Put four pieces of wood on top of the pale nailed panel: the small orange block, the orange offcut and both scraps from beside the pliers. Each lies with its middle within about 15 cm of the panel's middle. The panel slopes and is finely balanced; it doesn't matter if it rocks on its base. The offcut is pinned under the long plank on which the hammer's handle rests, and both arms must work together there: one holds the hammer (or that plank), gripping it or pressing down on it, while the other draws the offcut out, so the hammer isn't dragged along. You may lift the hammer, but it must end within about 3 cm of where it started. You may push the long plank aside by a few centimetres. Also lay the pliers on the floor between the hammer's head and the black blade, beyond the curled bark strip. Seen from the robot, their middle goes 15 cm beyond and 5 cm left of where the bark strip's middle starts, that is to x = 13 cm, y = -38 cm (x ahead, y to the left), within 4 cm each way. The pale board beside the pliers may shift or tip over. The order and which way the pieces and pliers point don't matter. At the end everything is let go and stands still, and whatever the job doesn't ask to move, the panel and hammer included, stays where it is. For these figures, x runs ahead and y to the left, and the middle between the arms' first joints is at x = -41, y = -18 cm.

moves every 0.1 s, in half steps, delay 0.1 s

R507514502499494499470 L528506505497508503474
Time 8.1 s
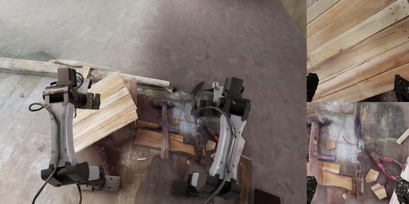C557 R568668352504588547600499494094 L432670360505589546600497495094

R514526501497488500470 L558512508494518505474
R515530502497484500484 L567516510494520505486
R517530507500480500500 L569520511493518507500
R512530513500476500500 L566520514494516508500
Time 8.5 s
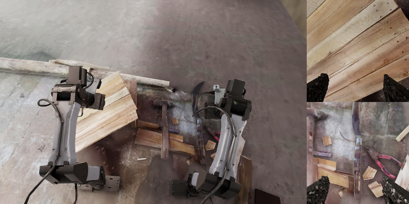C557 R570672351503590544600498497065 L442671361509590543599498484069

R513536512501472501500 L576524516492520509500
R506524513501478501500 L550518514495512507500
R506526513503476503500 L549514516497512508500
R508528515503474503500 L556510515498514507500
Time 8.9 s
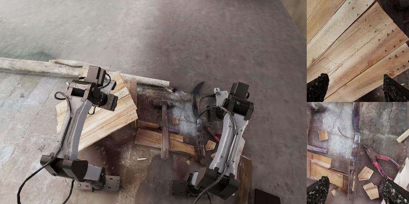C557 R573677351500591542600497505064 L453675362511592538596500472069

R513538512501474504500 L577512517498520507500
R508532512501478504500 L561504518500516506500
R506532513503476503500 L558500521501514504500
R508532512503474503500 L564498521504516504500
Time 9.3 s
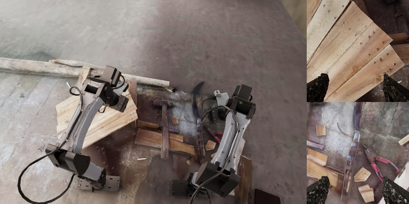C557 R576682352497591540599497514064 L464679363512594532592502461069

R513538512503472503500 L577502520501522504500
R509532510503476503500 L566502517501518504500
R508534512504474504500 L564504518501518504500
R506534510504474504500 L567504518501520504500
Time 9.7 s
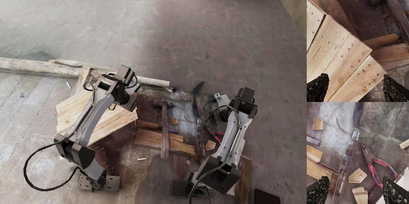C557 R579687352493592539597497524064 L476681366513595529587503451069

R511540512502472506500 L581506519500526503500
R506534510502476506500 L564506515500520503500
R506534510504476507500 L563512514500522503500
R507536507504474507500 L567516513500526503500
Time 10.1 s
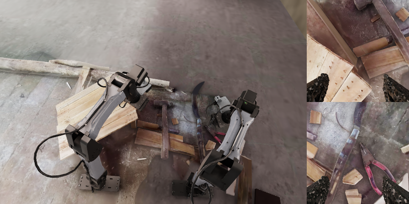C557 R582693352490592537594497533064 L487684368514595526581504442069

R509542508504472507500 L581520513500532503500
R504536507504476507500 L569520511499528501500
R501534507504476507500 L566526511499528501500
R504534507504474507500 L564532512500528500500
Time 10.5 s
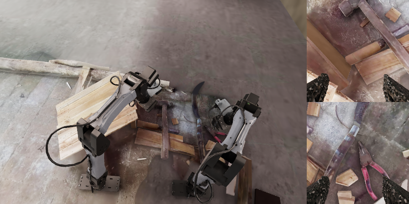C557 R585699353486593535590498543064 L497689370515596523573505432069

R508542506504474507500 L576538513499532499500
R504538504502478509500 L566532508499528499500
R500536503504478510500 L569534508499530496500
R501534504505476509500 L572536509498532494500
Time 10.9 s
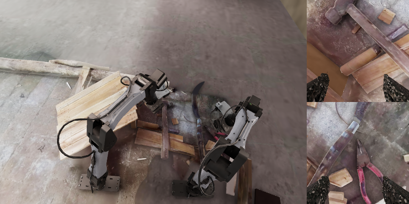C557 R588704353482593533586498551064 L505696372515597520565506424069

R504542504505474512500 L580544509496536493500
R500536503504478510500 L570538507498530494500
R500538503505478512500 L571542504496532493500
R499538501505478512500 L573538504496532493500
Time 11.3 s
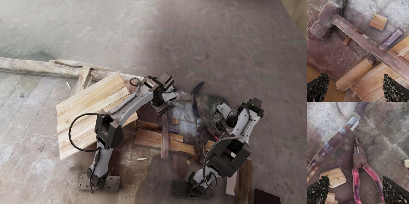C557 R591710354479593531580498560064 L514704374517597516554505416069

R501544501503476513500 L583544506496536493500
R496538501503480513500 L569538503496530493500
R494538502505480512500 L565546498495532494500
R493540504505482512500 L565548498496532493500
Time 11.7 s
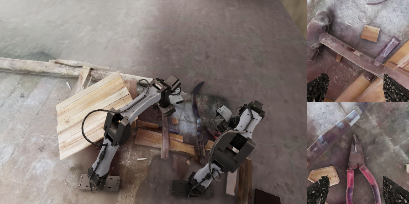C557 R594716354475592530574498567064 L523711376519597513543503410069

R494550502505480512500 L575556503496534493500
R490540501503486513500 L558542496496528493500
R486538502503488513500 L551548495495526494500
R484534503505492512500 L542546493496522493500
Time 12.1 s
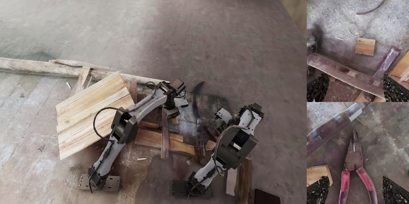C557 R596722355473592528569498573064 L531720377521597510532502405069

R481540503503494513500 L541550498496520493500
R480538502502494514500 L537550494495518494500
R480530504502496511500 L530552489493516495500
R479524503502496511500 L526544487493512495500
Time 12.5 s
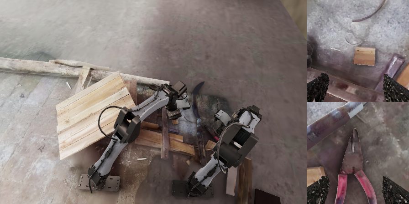C557 R596727355472592528567498574064 L535726378524597509526502403069

R476522503502498511500 L522540486495510497500
R477520501501498513500 L518542484493510498500
R476520500499498514500 L515546481492510499500
R474520501499498514500 L514546482490508501500
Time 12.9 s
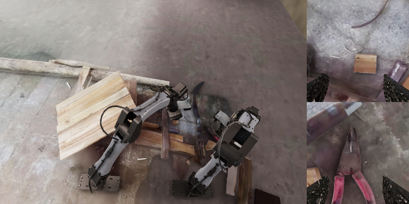C557 R596729356473592529567496574064 L537728379526596510524503403069

R473520500499498514500 L511546482490508501500
R470518500499498514500 L512544481490508501500
R470514500499498514500 L510536481490508501500
R470512500499498514500 L508530479490508501500
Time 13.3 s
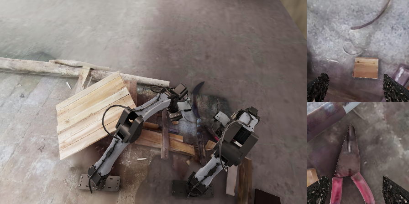C557 R597731356473592529566496575064 L538731380525596510524503403069

R472510498499498514500 L507526478490508501500
R470510497499498514500 L508524479492506499500
R470508497498498515500 L508524479490506501500
R470508497498498515500 L507524478490506501500
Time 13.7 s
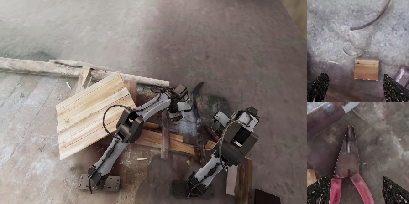C557 R597732356473592529566495575064 L538732380526596510524503403069

R470506497498498515500 L506522479490506501500
R470506497498498515500 L506522479490506501500
R470506497499498514500 L506522479490506501500
R470506497499498514500 L506522479490506501500
R470506497498498515500 L506522479490506501500
R470506497498498515500 L504520480493506501500
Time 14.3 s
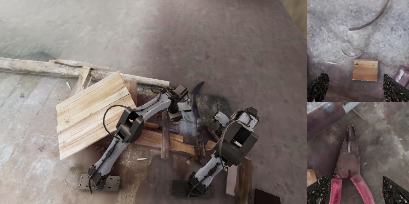C557 R596732356473592529566496575064 L539733379526596508523502403069

R470506497499498514500 L502514485493504501500
R470506497499498514500 L499506490
R470506497498498515500 L499504496
R470504497498498515500 L497502497
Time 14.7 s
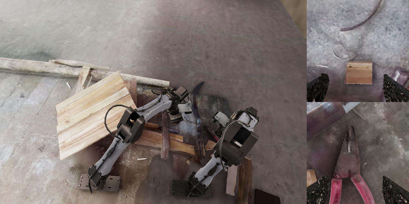C557 R596732356473592529566496575064 L539735377526596506521500402069

R472504498499498514500 L496502498
R472504498499498514500
R470504497498498515500
R470504497498498515500
R472504498499498514500
R472504498499498514500
R472504498499498514500
R472504498498498515500
R472504498498498515500
R475504496499498514500
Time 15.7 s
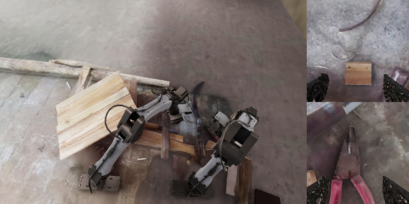C557 R596732356472591529566496575064 L539735377526596505521499402069

R476502494498500513500
R478502493498500513500
R478502493498500513500
R479502494498500513500
R476508494496500511507 L496500496500502500500
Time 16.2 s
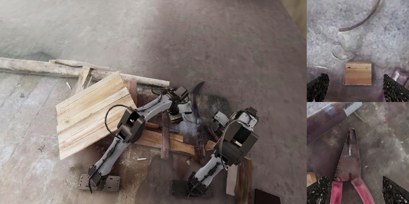C557 R596732357471591530566496575064 L539735377526596505521499402069

R476514497496500511507 L492500494
R475518498496500511505 L489502491500504500500
R476518500498500510500 L491498492
R479516500498502510500 L499492499
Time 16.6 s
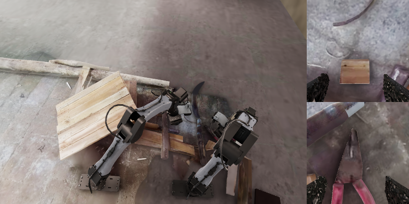C557 R595733357471591529566497575071 L538738375524597502520497402069

R479512500498502510500 L507488505506502495500
R480512502498502510500 L508494506506500495500
R479512500498502510500 L508498506506500495500
R480514499498502510500 L509504508506500495500
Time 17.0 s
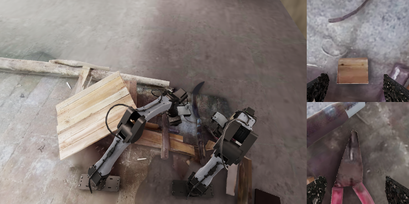C557 R594734357471591529565497576071 L537739375523597502519497402069

R480514499498504510500 L512506508506500495500
R482512500498504510500 L511506509506500495500
R482516500498502510500 L509508508506500495500
R482520500498502510500 L505512506
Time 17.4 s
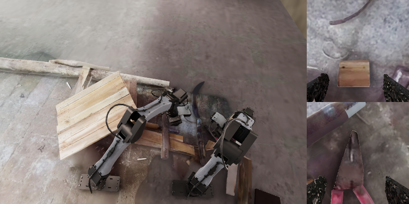C557 R594735357471591530566496575071 L538740375524597503519498402069

R482524497496502511500 L505512506
R482524497496502511500 L507508507
R482524497498502510500 L507506507504500496500
R482520497498502510500 L505508506
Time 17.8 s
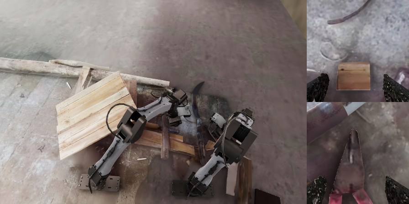C557 R594738357471591529566497575071 L538741375524597503519498402069

R482520497498502510500 L504514504
R483522499498502510500 L504520504
R483518499498502510500 L504518504
R482518497498502510500 L504518504
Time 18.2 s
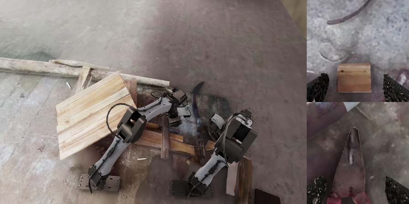C557 R594740357471591529566497575071 L538742375525597503519498402069

R482520497498502510500 L504520504
R482516497498502510500 L504518504
R482520497498502510500 L504520504
R500500500500500500500 L500500500500500500500
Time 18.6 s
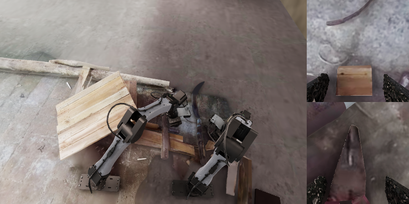C557 R594742358471591529566497575071 L539743376525597503519499402069

L500500500
hold
hold
R500500500500500500460 L501500501500500500460
R500500500500500500460 L501500501500500500460
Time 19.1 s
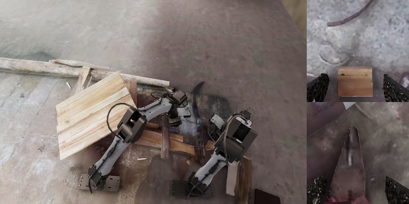C557 R593742358470591530566497575062 L539743376526597504519499402059

R499502499500500500460 L501500501500500500460
R501502499499500499461 L501500501500500500460
R501502499499500499461 L501500501500500500460
R501502499499500499461 L501500501500500500460
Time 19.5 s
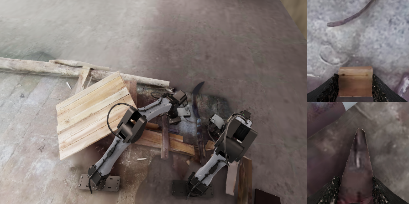C557 R593742358470591530566497575040 L539743376525597504519499402042

R497480503 L500464500
R494458505 L500428500501498499490
R489436512499506499490 L493388501502496496490
R485412519499510499490 L484364500502492496490
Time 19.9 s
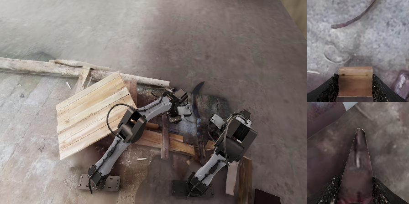C557 R593741358470591529566497575040 L539739377525597504519499402042

R481406527499516499490 L463366495499490496490
R478408530499520499490 L447370494500488494490
R477420528497522500490 L431378494499486493490
R481440514496518501490 L443398499502488493490
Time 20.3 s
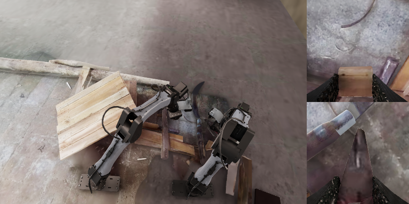C557 R591733363473591530569496572040 L536725377526596503520498402042

R482450522496520501490 L439408498502488493490
R481452530497524500490 L434422492500490494490
R476450542499526499490 L423420491500490494490
R482452537500522497490 L437422495502490493490
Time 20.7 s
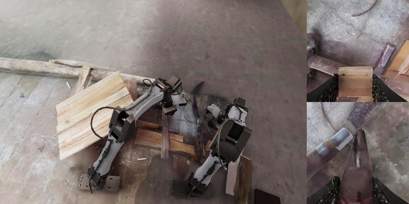C557 R587730367475592529574499567040 L528716377527596504526497403042

R485456540502522496490 L436416498505492490490
R489460545502524496490 L432418493503494492490
R484462554503526495490 L421418490502494493490
R489466547504522496490 L435428490505494493490
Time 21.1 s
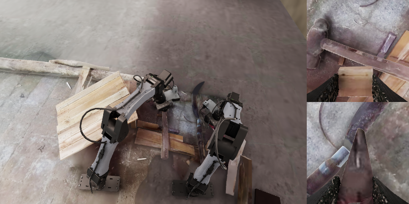C557 R582727372478593529580500561039 L519708379529595505530496405042

R490472549503524497490 L434426489506494492490
R492476555503526497490 L433426485505494490490
R490476565504526496490 L426420486506494489490
R491480553504522496490 L434430489508494491490
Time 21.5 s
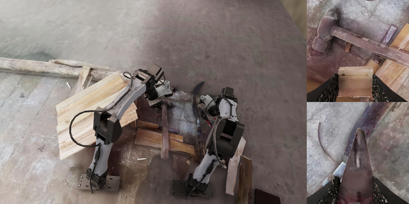C557 R578725378481594529584501553039 L509700380532595507534496406042

R491480553504522496490 L431434489509494489490
R492480558504526496490 L430438484511494488490
R489478569506526495490 L420436485514492485490
R492480558506522495490 L435440490515494487490
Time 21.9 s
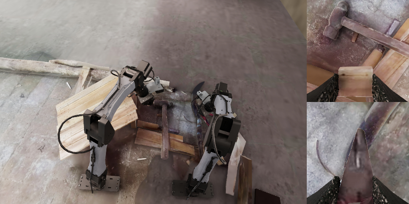C557 R575725385484594530589501546039 L498694380534593510538496408042

R492478558507522496490 L435448493513496488490
R494478559507526496490 L432462496512496489490
R489478569507526496490 L420472494508496491490
R491478556507522496490 L432472496509496492490
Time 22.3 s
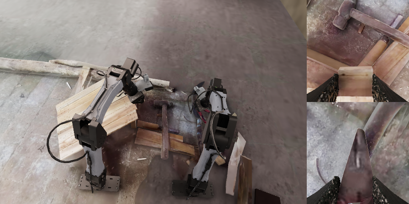C557 R571725392487594531592500539039 L486690380537592513542496410042

R489478557507522496490 L435472493509498492490
R492478558506524495490 L434480486509498492490
R489476566506526495490 L423486485509498492490
R488480550504522496490 L434484489510496494490
